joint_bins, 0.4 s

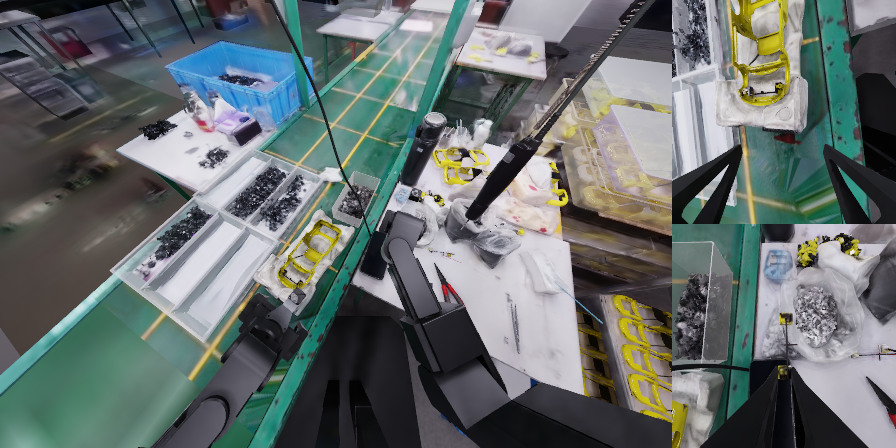R joints -4 -2 20 -98 13 -45 76, 506 -158 89, 47 -22 -85, -44 -90 -1, 14. L joints -33 -26 -31 131 -16 5 -69, 263 164 98, 48 2 -88, -53 -79 -31, 93. Torso joints 40. Base. Camera 220 25 599, 51 1 -86, 1 -100 -1

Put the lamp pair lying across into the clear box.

108 128 137 147 108 143 125 0 128 128 128 128 128 128 128 240 128 128 128 128
